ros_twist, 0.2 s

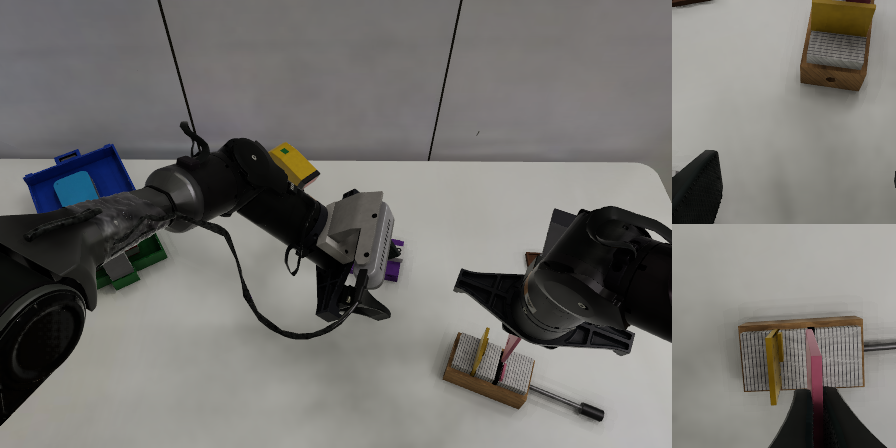R 253 -187 157, 26 -10 -96, -44 -90 -2, 3. L 324 -43 132, -13 -69 -71, -98 21 -2, 75. Camera -2 20 688, 59 -1 -80, -2 -100 0

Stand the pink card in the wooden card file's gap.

right_twist: {linear: {x: -0.011, y: -0.004, z: -0.032}, angular: {x: -0.02, y: 0.03, z: 0.00}}
right_gripper: {position: 0.000}
left_twist: {linear: {x: 0.003, y: 0.000, z: 0.000}, angular: {x: 0.00, y: -0.01, z: 0.02}}
left_gripper: {position: 0.076}
